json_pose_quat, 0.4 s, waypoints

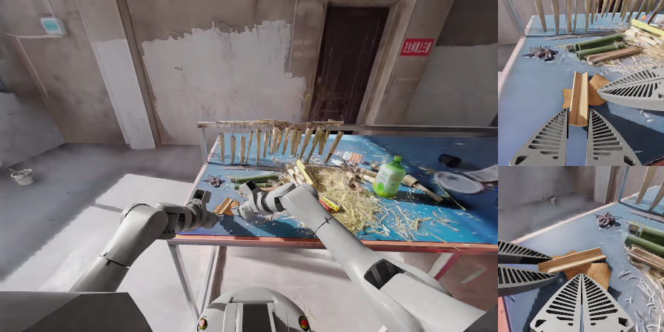R 378 93 22, 51 57 -64, 74 -67 -1, 0. L 345 161 21, 71 -23 -67, -32 -95 0, 36. Base. Camera -236 28 598, 87 -1 -49, 0 -100 0
{"right": {"position": [0.378, 0.093, 0.022], "rotation": [0.176, -0.828, -0.365, -0.388], "gripper": 0.000}, "left": {"position": [0.345, 0.161, 0.021], "rotation": [0.065, 0.901, -0.146, 0.404], "gripper": 0.036}, "base": [0.000, 0.000, 0.000]}

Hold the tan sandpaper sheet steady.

{"right": {"position": [0.377, 0.090, 0.018], "rotation": [0.173, -0.830, -0.365, -0.386]}, "left": {"position": [0.343, 0.161, 0.019], "rotation": [0.065, 0.901, -0.146, 0.402], "gripper": 0.032}}
